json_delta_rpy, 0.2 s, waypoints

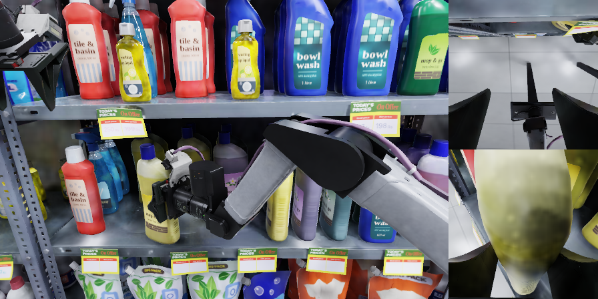R 399 207 -260, 57 82 -6, 82 -58 -1, 58. L 270 379 24, 48 2 -88, 0 -100 -2, 87. Camera -143 5 76, 94 5 -33, 4 -100 -2

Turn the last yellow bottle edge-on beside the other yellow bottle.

{"right": {"position": {"x": 25.0, "y": -47.4, "z": 19.4}, "rotation": {"roll": 0.6, "pitch": -0.4, "yaw": -15.9}, "grip": 0.20}, "left": {"position": {"x": 0.2, "y": -0.1, "z": 0.1}, "rotation": {"roll": 0.0, "pitch": -0.1, "yaw": 0.0}}}
